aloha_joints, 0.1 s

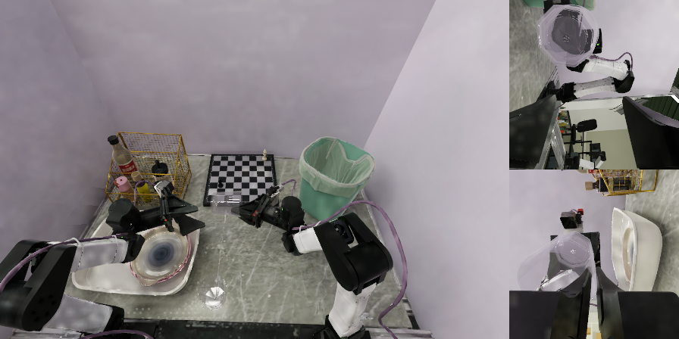R joints 24 105 39 63 -39 90, 331 -7 170, 45 89 -4, -4 -3 -100, 5. L joints -7 84 25 66 63 -95, 268 106 225, 34 -94 7, -5 6 100, 84. Camera -99 -64 803, 70 0 -71, 3 -100 2
[-0.121, 1.472, 0.440, 1.154, 1.097, -1.656, 0.99, 0.420, 1.829, 0.676, 1.107, -0.680, 1.574, 0.06]

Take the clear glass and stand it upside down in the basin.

[-0.136, 1.497, 0.419, 1.159, 0.991, -1.658, 1.00, 0.411, 1.832, 0.661, 1.169, -0.717, 1.583, 0.00]
